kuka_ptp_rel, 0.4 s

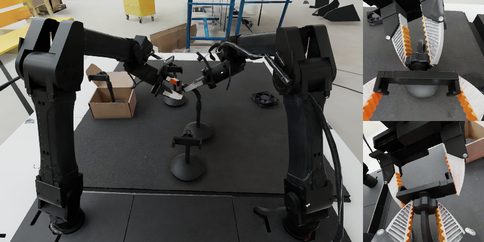R joints 21 122 102 -58 -64 -49, 386 -14 205, -15 89 -43, 91 -5 -42, 26. L joints -16 114 89 -40 56 60, 386 18 196, -3 -87 -50, -100 2 2, 73. Camera -207 -4 561, 76 2 -65, 2 -100 0

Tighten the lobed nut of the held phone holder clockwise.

R: PTP_REL {A1 -0.30, A2 2.96, A3 4.37, A4 -6.91, A5 -1.31, A6 -1.29}
R: GRIP(13.7)
L: GRIP(57.8)
